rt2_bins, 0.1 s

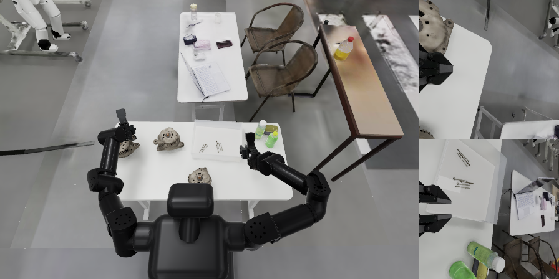R 524 -284 213, 70 11 -71, 15 -99 0, 18. L 665 411 181, 57 16 -81, 27 -96 0, 0. Camera -107 -46 1430, 49 -3 -87, -1 -100 3

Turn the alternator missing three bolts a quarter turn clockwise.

0 128 128 128 128 128 128 211 128 129 117 128 128 128 255
